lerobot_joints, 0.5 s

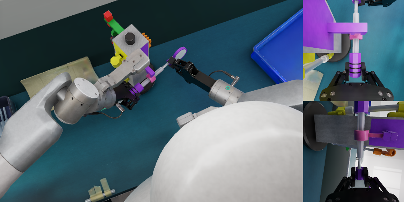R joints 52 63 -110 -123 -25 39 -27, 394 -105 140, 84 50 -19, 15 12 98, 15. L joints -68 49 82 -117 -70 58 -7, 357 32 140, 16 -50 -85, -94 -34 2, 22. Camera 86 84 1034, 25 -10 -96, -37 -93 0
{"right_j1.pos": 52.0, "right_j2.pos": 63.1, "right_j3.pos": -109.8, "right_j4.pos": -122.6, "right_j5.pos": -25.3, "right_j6.pos": 38.7, "right_j7.pos": -27.2, "right_grip.pos": 22, "left_j1.pos": -67.9, "left_j2.pos": 49.4, "left_j3.pos": 82.1, "left_j4.pos": -117.0, "left_j5.pos": -69.7, "left_j6.pos": 57.6, "left_j7.pos": -6.6, "left_grip.pos": 31}

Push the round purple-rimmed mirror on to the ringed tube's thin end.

{"right_j1.pos": 51.9, "right_j2.pos": 62.6, "right_j3.pos": -109.9, "right_j4.pos": -123.1, "right_j5.pos": -25.1, "right_j6.pos": 38.9, "right_j7.pos": -26.6, "right_grip.pos": 42, "left_j1.pos": -67.9, "left_j2.pos": 49.4, "left_j3.pos": 82.1, "left_j4.pos": -117.0, "left_j5.pos": -69.7, "left_j6.pos": 57.6, "left_j7.pos": -6.6, "left_grip.pos": 0}
